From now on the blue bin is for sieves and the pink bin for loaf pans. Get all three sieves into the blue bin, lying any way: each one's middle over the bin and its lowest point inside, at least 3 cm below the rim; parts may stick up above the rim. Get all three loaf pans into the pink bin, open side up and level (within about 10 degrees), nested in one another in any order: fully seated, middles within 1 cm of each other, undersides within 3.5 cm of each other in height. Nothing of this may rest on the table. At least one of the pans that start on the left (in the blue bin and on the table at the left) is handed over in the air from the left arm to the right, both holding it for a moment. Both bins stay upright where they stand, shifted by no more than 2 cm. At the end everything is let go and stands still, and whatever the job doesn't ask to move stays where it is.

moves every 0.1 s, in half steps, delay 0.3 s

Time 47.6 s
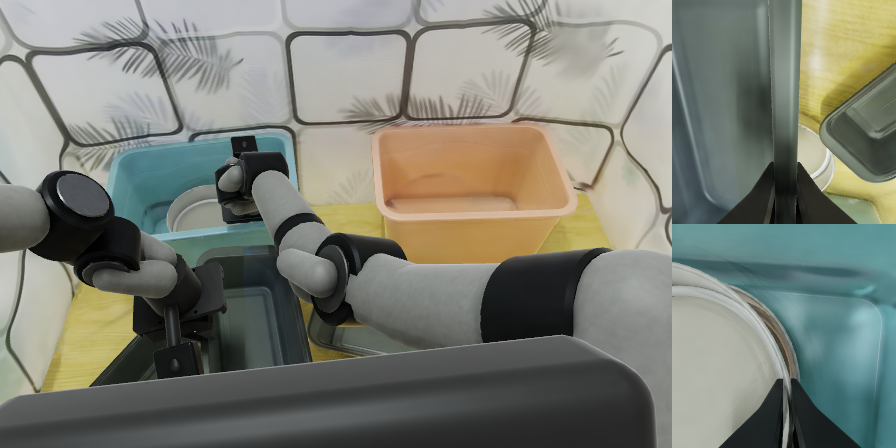C550 R453677410474583550596514526005e502605320 L454647327513599503403513478009e413538275

R504500501
R499490508
R496496501
R496482499499494497500
R497464501498488495500
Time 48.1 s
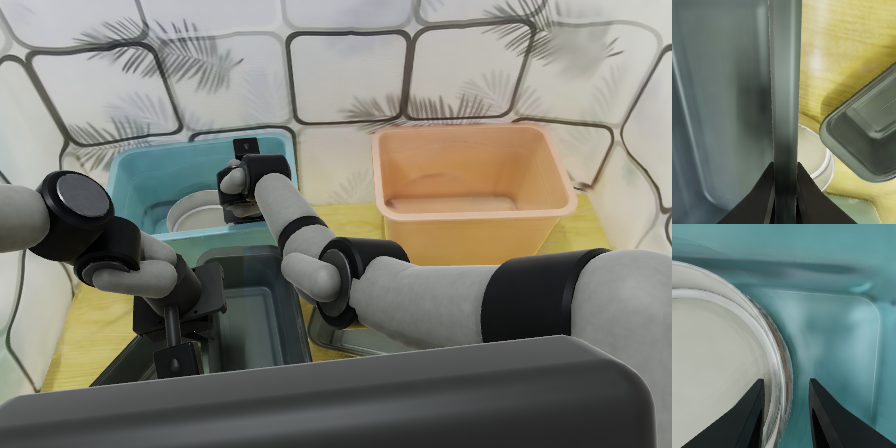C550 R454678410475583550596514525023e503606320 L454647327513599503403513478009e413538275

R505430504501484492500
R506404506507480492500e512534490
R505394504515482493500e511540483
R505402498517486493500
R505408493513486492500
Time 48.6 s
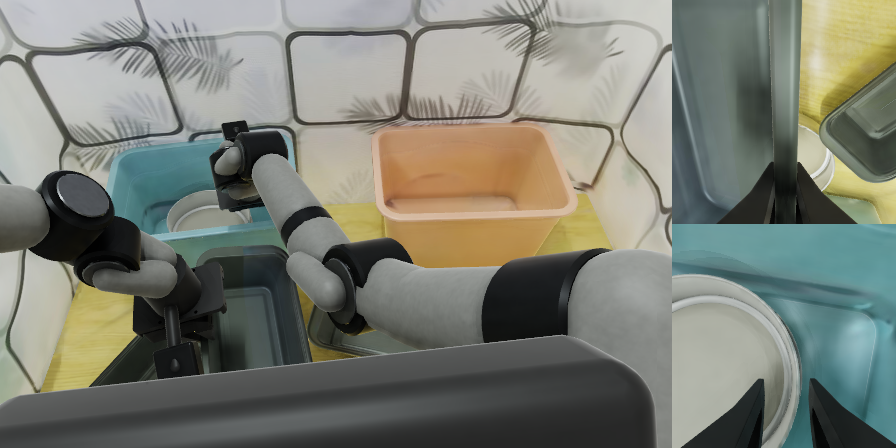C550 R452666410473583548593510534023e505607319 L454647327513599503403513478009e413538275

R507408498512486490500
R513426494506478489500
R516442486499472491500
R535470479491470490500
R543482475489468490500
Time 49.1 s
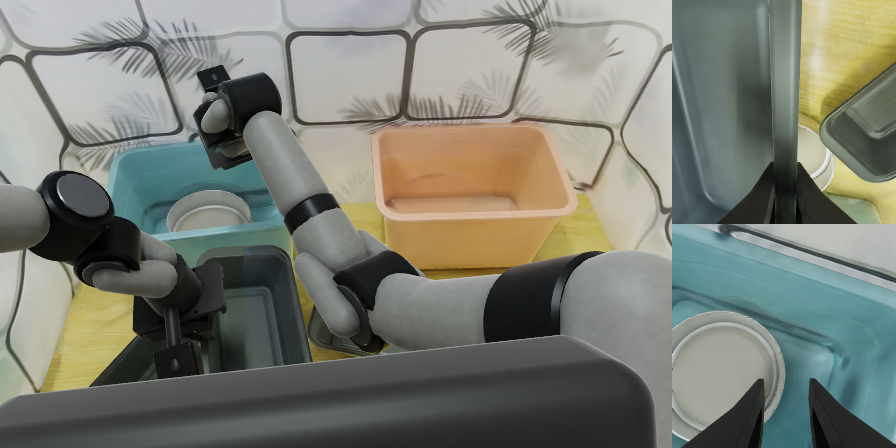C550 R453642411473579556589499545023e507612318 L454647327513599503403513478009e413538275

R544482473490466488500
R545480476490466488500
R533486491495482492500
R532486493496484492505
R524490481493480495505
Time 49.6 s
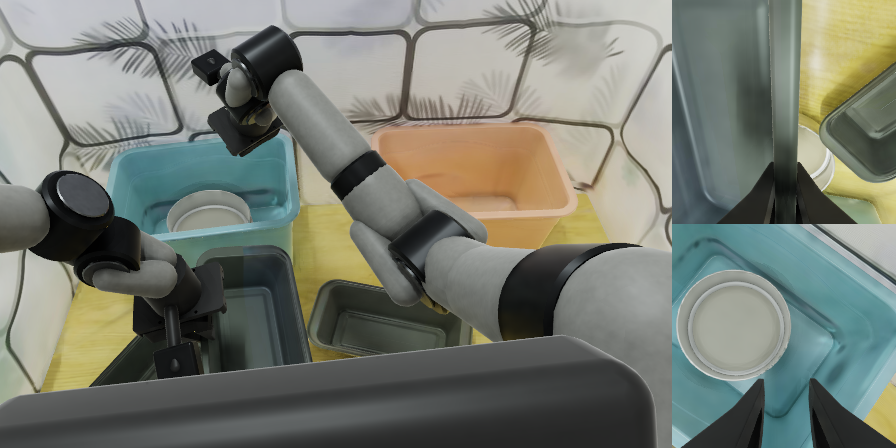C550 R458632403462584539570498572023e523604326 L454647327513599503403513478009e413538275

R528484487494480494500
R520486499499490497500
R512490496497490497500
R510494491496488499500e526456505
R515492495497490497500e526452503
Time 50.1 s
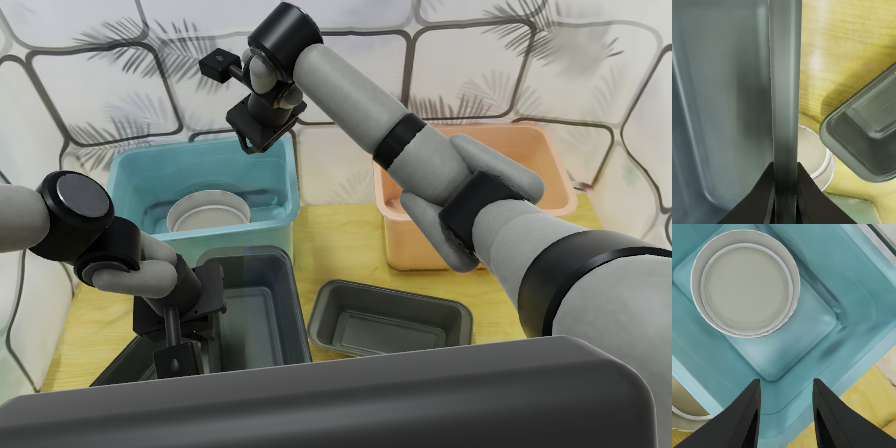C550 R464629399461588529557498582027e535594329 L454647327513599503403513478009e413538275

R521488506501494496500
R518490504499494497500
R512496496496494499500
R510494495497494497500
R508494496499494497500e511466498
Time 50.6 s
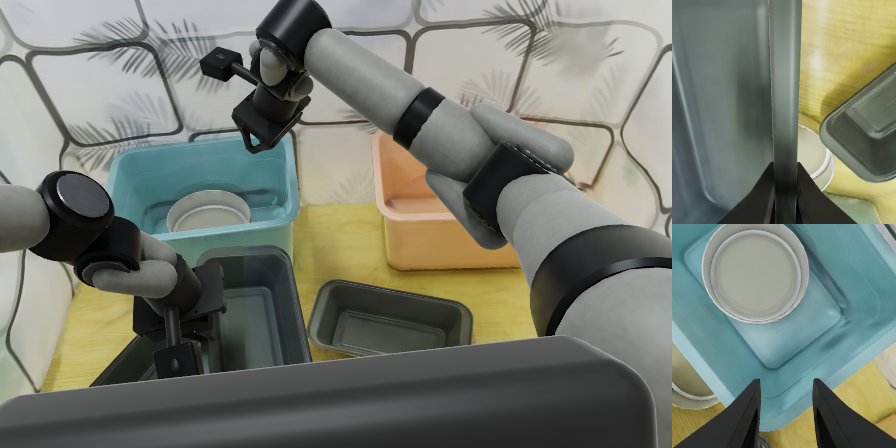C550 R466628397461589524550499587027e539587330 L454647327513599503403513478009e413538275

R504494499e509474499
R509492510
R509496510
R505496508
R505498508
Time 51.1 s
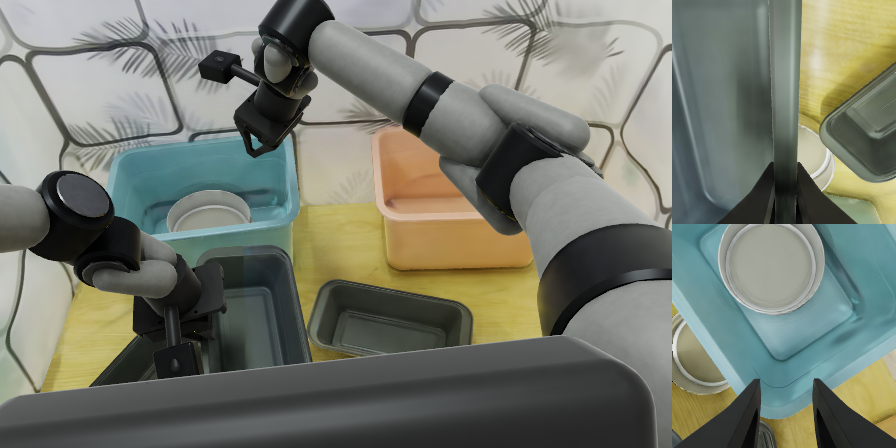C550 R466627395460590518544501590027e541581329 L454647327513599503403513478009e413538275

R505498508
R504498506
hold
hold
hold
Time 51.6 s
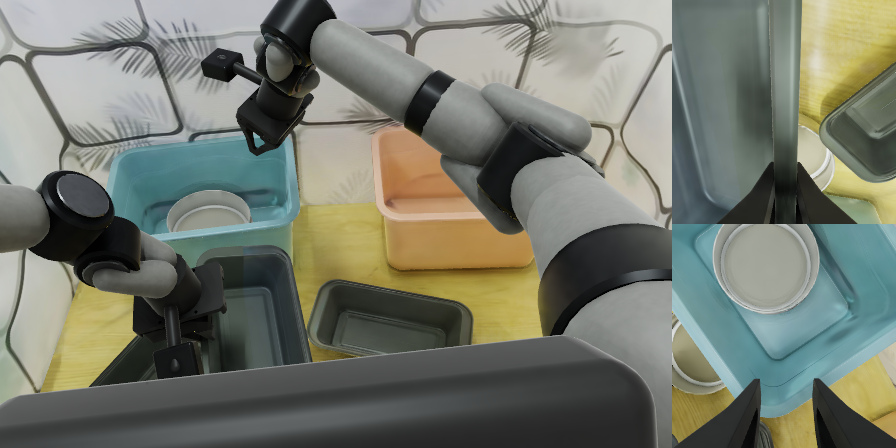C550 R467627396461590519545500589027e542581329 L454647327513599503403513478009e413538275

R499498502e502498501
R501496509506496500500e504496499
R500492519515494499500e509496499
R503488527520492497500e513492498
R503484533527488497500e514490497
R503476537534484495500e521488495
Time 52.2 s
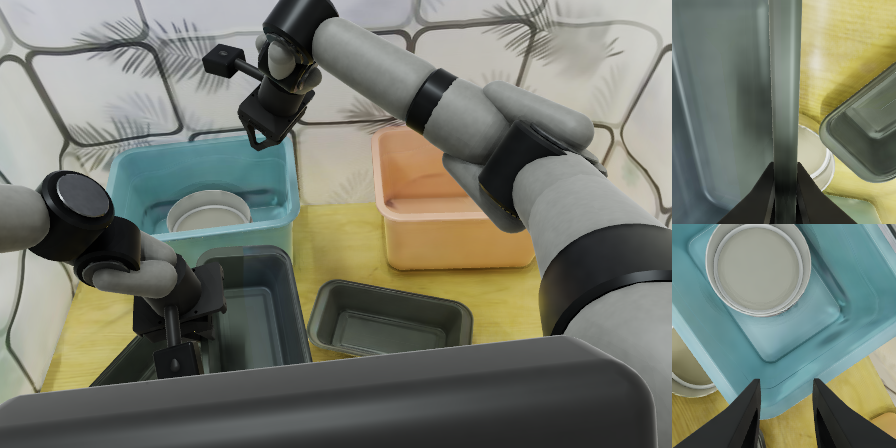C550 R468626397460589521545499590027e542580329 L454647327513599503403513478009e413538275

R505472540537480492500e523486496
R501468539541476492500e524484494
R495464530543472492500e527480491
R493464521542468490500e529480489
R491462514545464488500e529478489
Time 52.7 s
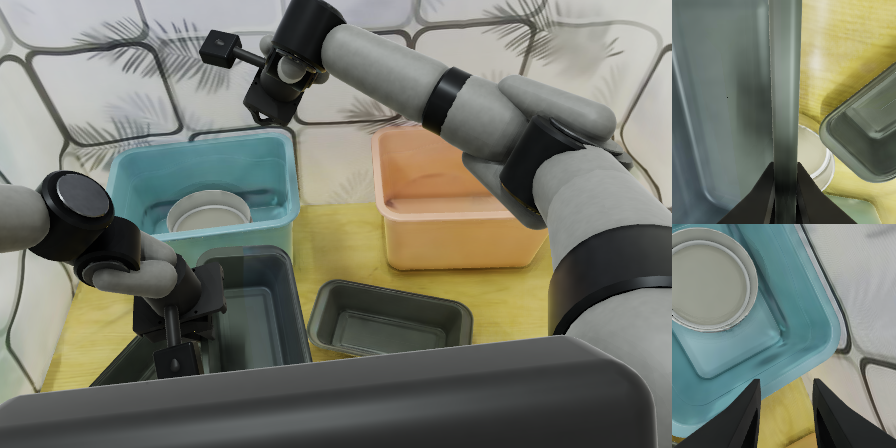C550 R468620408460581542531469590027e547577328 L454647327513599503403513478009e413538275

R487464500543460488500e533476486
R486474484540456485500e533476484
R486482469538454484500e534476483
R487494453534450483500e535474481
R490506439531448479500e535474479
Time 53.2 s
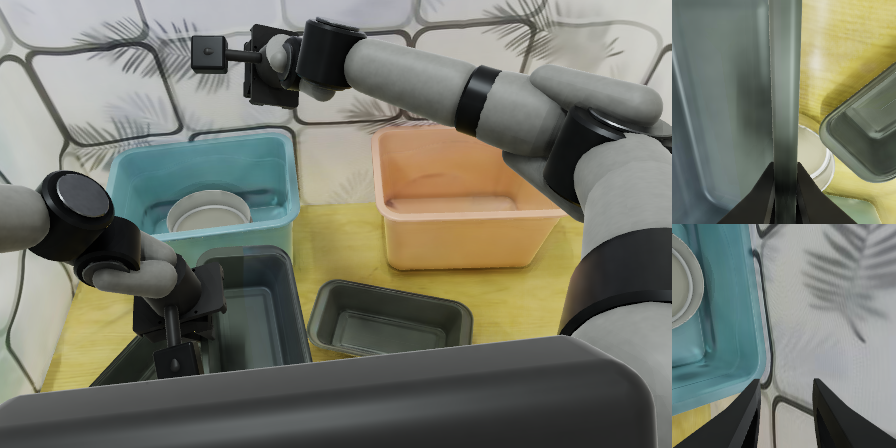C550 R464611411450566556498435576027e554572325 L454647327513599503403513478009e413538275

R499516427527446478500e536474477
R505526415523446478500e534474476
R515538405516446478500e533474474
R525548401513446477500e531476473
R537552398508448477500e529476472
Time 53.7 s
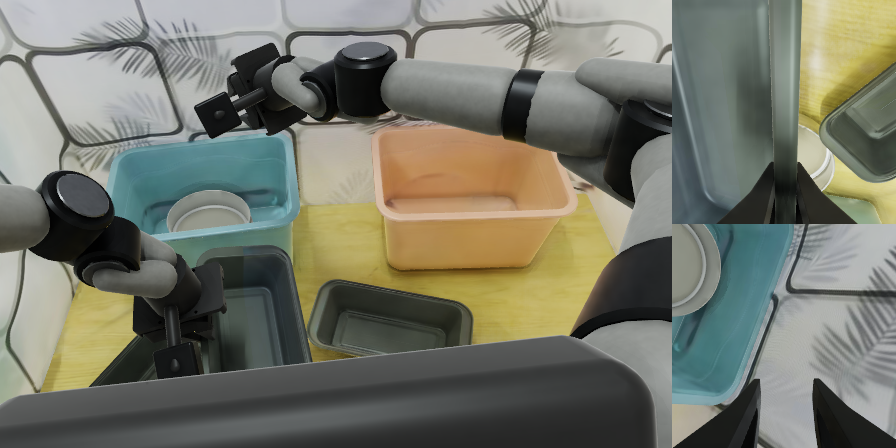C550 R461611396435561546457421544027e562566321 L454647327513599503403513478009e413538275

R546554396504452478500e529478472
R552552398500456477500e527478473
R557550402497458478500e524480475
R561546407495462479500e522482476
R563540414493466483500e522484476
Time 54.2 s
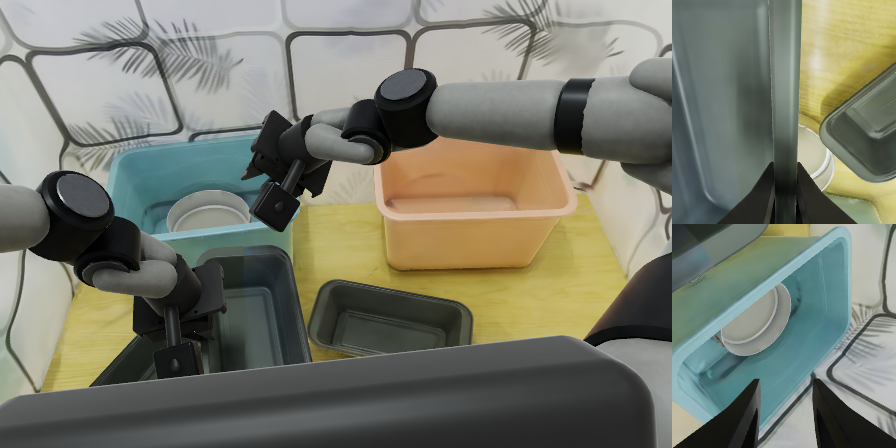C550 R469624370433572519428431510027e570560314 L454647327513599503403513478009e413538275

R558534423493470485500e518486479
R551528436494476487500e515488482
R541520447495482490500e512492485
R531514460496486492500e509494488
R519508477498492495500e505496493
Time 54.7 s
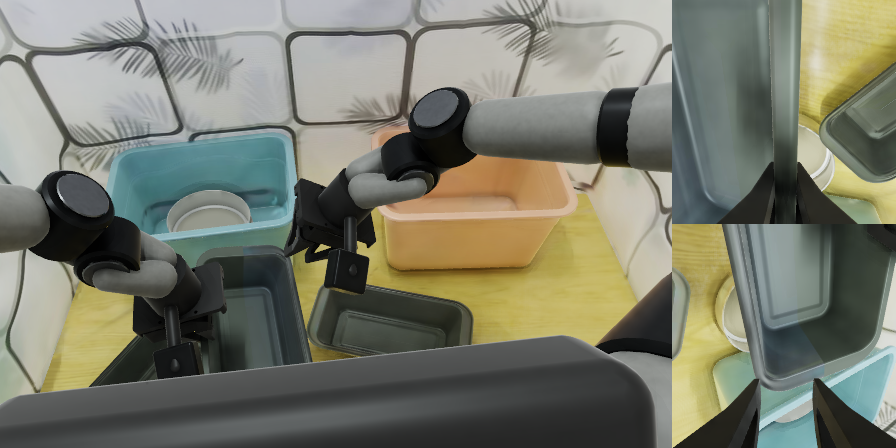C550 R482634350443582497419443489027e574557309 L454647327513599503403513478009e413538275

R509504488e501498496
R500502494
R500504494
R500504494
R500504494
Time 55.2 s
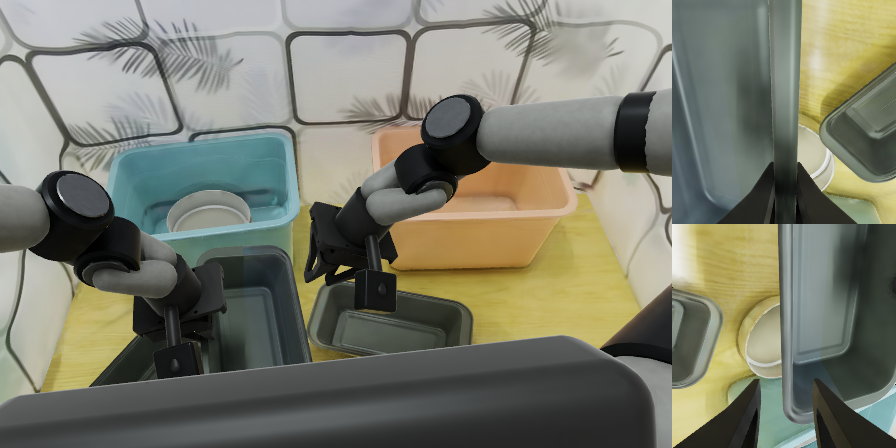C550 R489637342448585490417447482027e576555307 L454647327513599503403513478009e413538275

R499502496
hold
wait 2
R487524483499498502512
R477542470499498502512
R474548467497498503507
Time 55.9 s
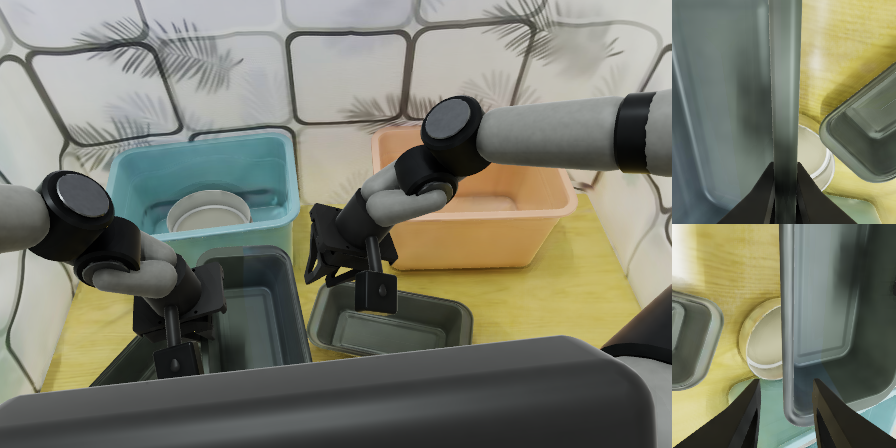C550 R489637342449585489417448482027e576556307 L454647327513599503403513478009e413538275

R475536476
R484518492
R486516491
R487518495
R484522492
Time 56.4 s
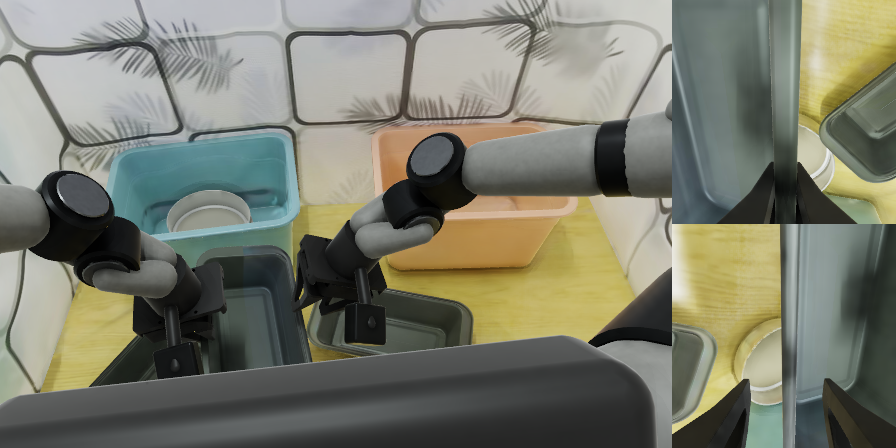C550 R486645336448585488418447481038e575559309 L454647327513599503403513478009e413538275

R486518493
R489512496
R492510497
R494508500
R492508499
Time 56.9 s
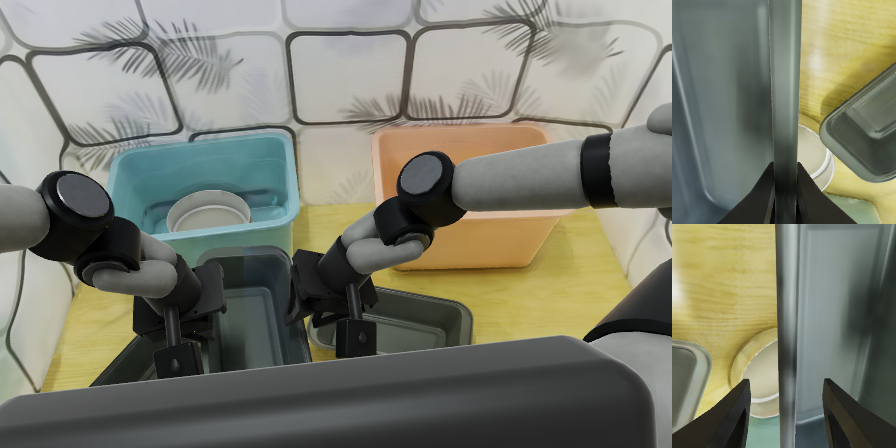C550 R483649334448584487418446481038e574562311 L454647327513599503403513478009e413538275

R491508501
R491510501
R492512504
R495508502502502501461
R498506506503502499461
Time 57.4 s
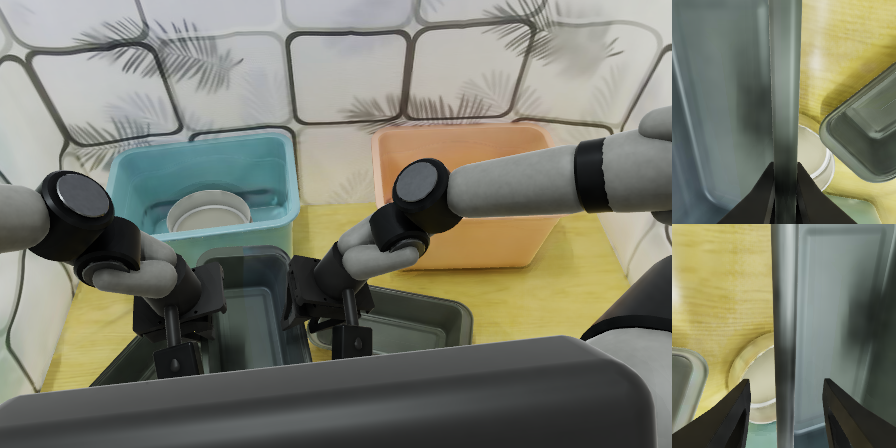C550 R482651333448584487418446481038e574563311 L454647327513599503403513478009e413538275

R500502506500502500475
R498500506500502500491
R497500503502500501491
R496500505502500501491
R497500503
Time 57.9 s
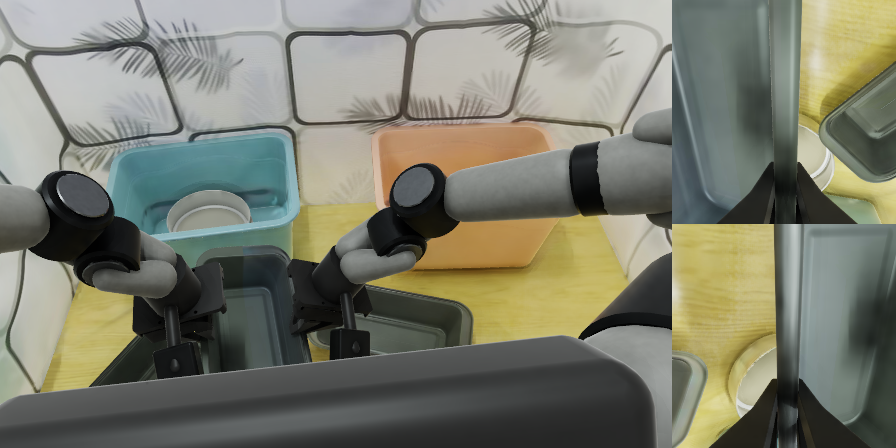C550 R481652333448584487418446481009e573564312 L454647327513599503403513478009e413538275

R497500503
hold
hold
L502500501500500500527
L502500501500500500527
L502500501500500500522
L500500500500500500505
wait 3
L498476499
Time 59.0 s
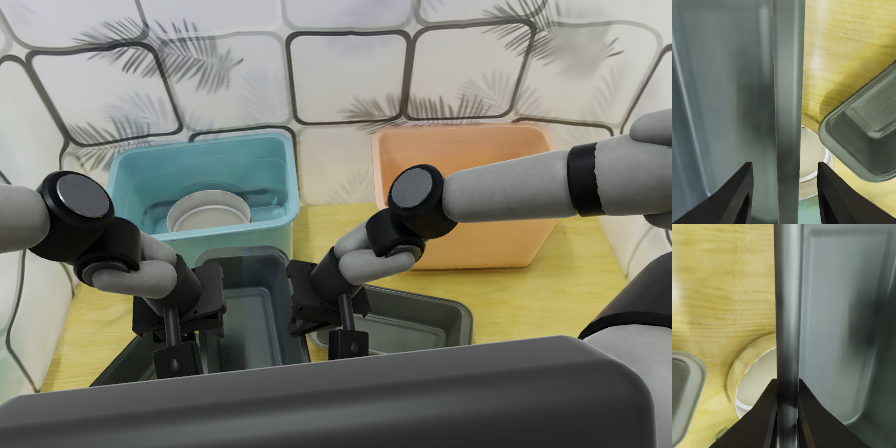C550 R481653333448584488418446481009e573564312 L454647327513599503403513478034e413538274

L494452498
R508494503499504497491 L491436501
R514490503499508497491 L484436503
R527478508500518494491 L489462502
R538472514500524489491 L492486504e488504485
R550464516499530485491 L494500500e488510493
R558458521501536485491 L493504495
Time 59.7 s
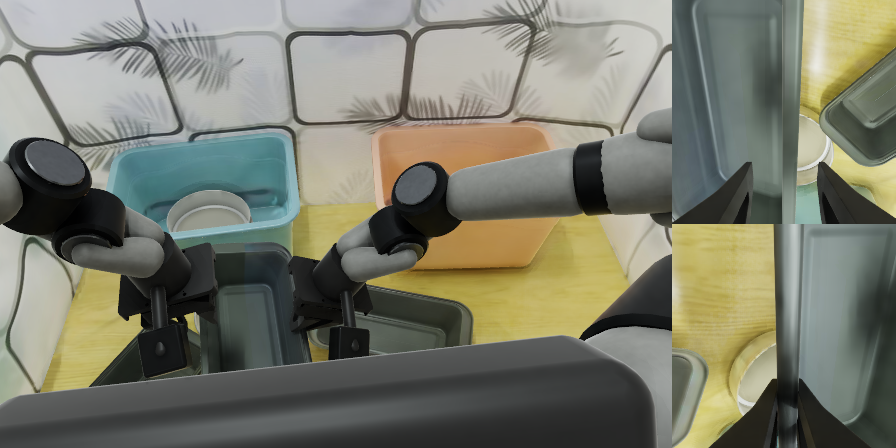C550 R482651333448584489417446484009e574562310 L454636327514599502403514479034e414535269

R561454520501538485491 L493504495
R563456521500538483491 L495502496
R562456522500538483491 L496500499
R560458522499538485491
R561464526498538487491
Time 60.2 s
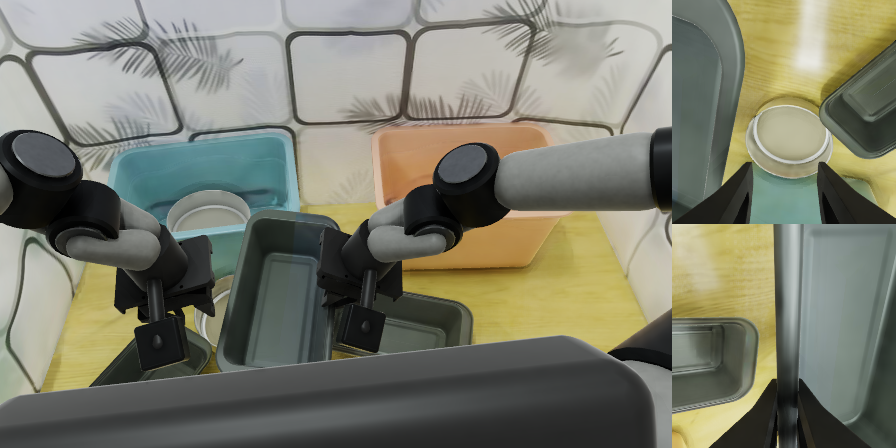C550 R494641337456590502411456509009e581552299 L454635328514599503404514478034e413535267

R561468531498538489491
R559480543497540490491
R556486550496540492491
R537494533498524495491
R534492540501522496491
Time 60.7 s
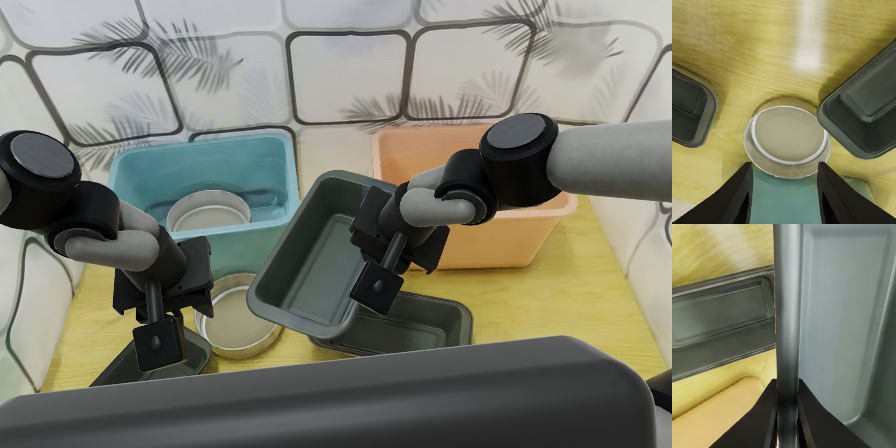C550 R507633343468594512414465536009e585545288 L453635327514599503403514478034e412535267

R539496550499528497491
R535496549499526497491
R534500546497524497491
R534502548494528498491
R532500548499524497491
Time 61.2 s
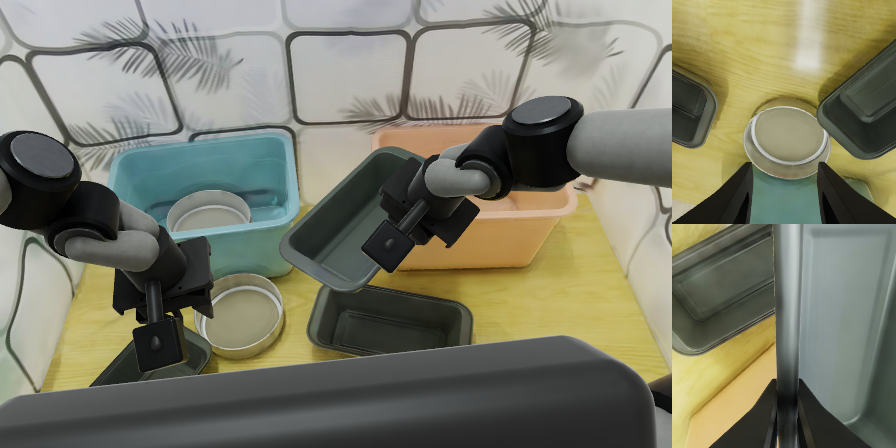C550 R519631355476595519426470561009e586545286 L453635327513599503403514478034e412535267

R533500544499524497491
R534500548496528499491
R532500548497524497491
R533500544497524497491
R532502548496528499491 Le492506497
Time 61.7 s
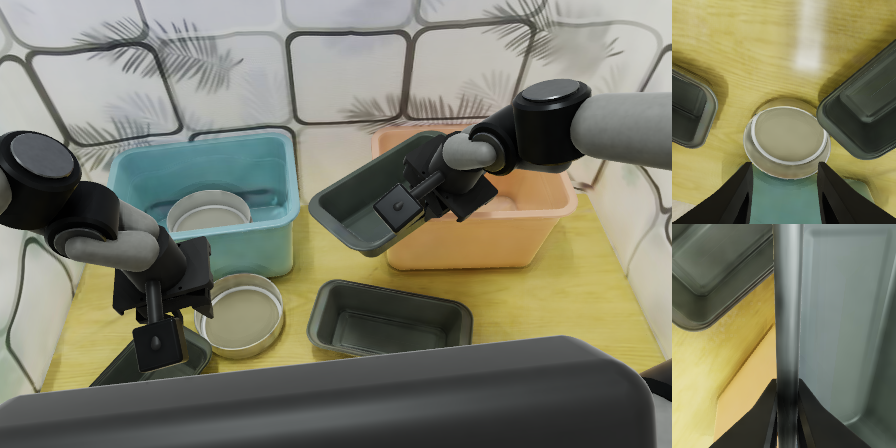C550 R527632366482596521441472576009e585546289 L453635327513599503403514478034e412535267

R529500544498524499491 Le492506497
R531502543496526499491 L501502496
R531500550494528498491 L501502496
R528498546499524497491
R527500542498524499491
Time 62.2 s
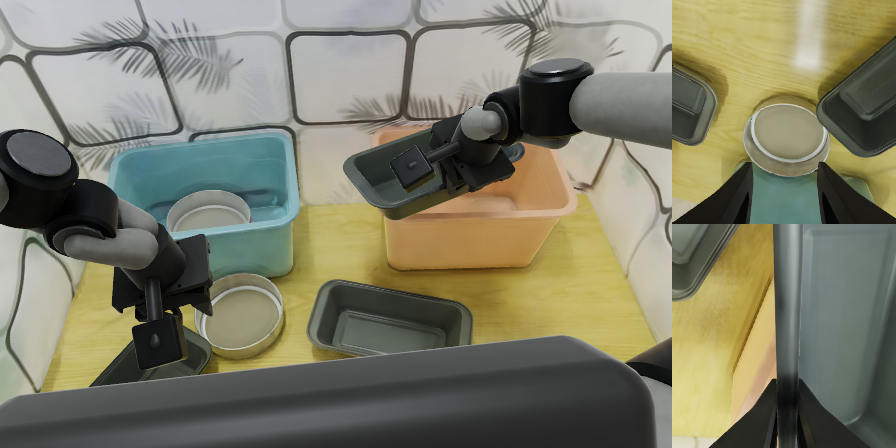C550 R536633377488597522460475588009e583549294 L453635328513599503404514478034e412536267

R526502541496524501491
R528500546496524499491
R515500524498512499491
R507500517498510499491
R508498520498512499491
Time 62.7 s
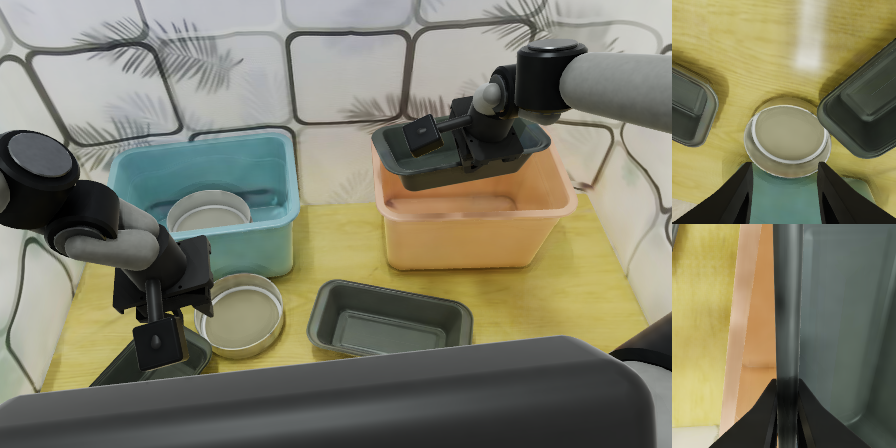C550 R545634389495597522481477596009e581551300 L453635328514599503403514478034e412536267

R511496523498512499491
R508496518497510501491
R506498513497508501491
R504498512499506502491
R503496510500506500491
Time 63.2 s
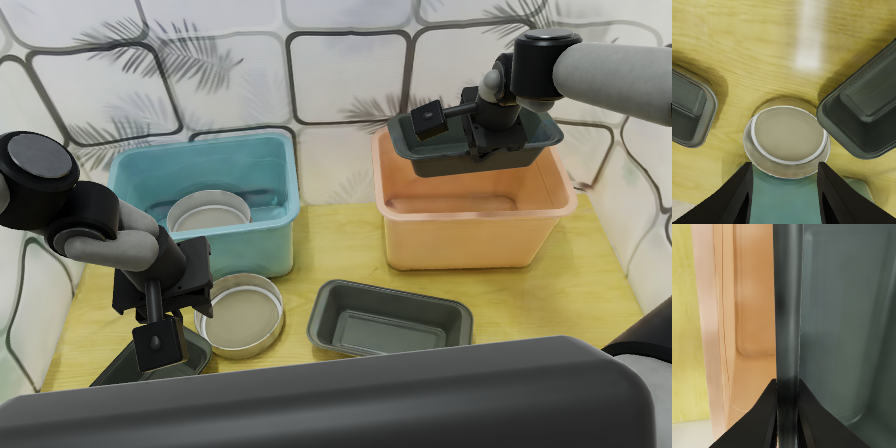C550 R549634394498598522491478597009e578553304 L453635327513599503403514478034e411536267

R503496510
R502494511500504500491
R502494511499506502491
R501496509
R499496504
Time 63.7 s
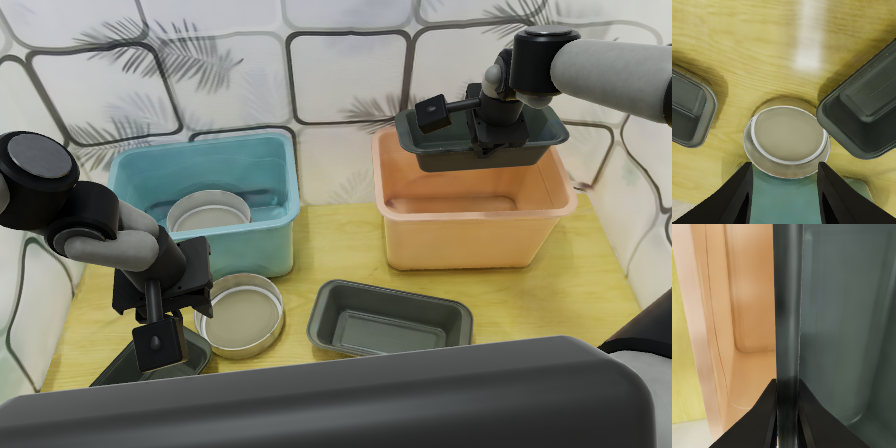C550 R551634396500598521495479598009e578554306 L453635327513599503403514478034e411536267

R497496501
R497496501
R497496501
R496496501
R497496501
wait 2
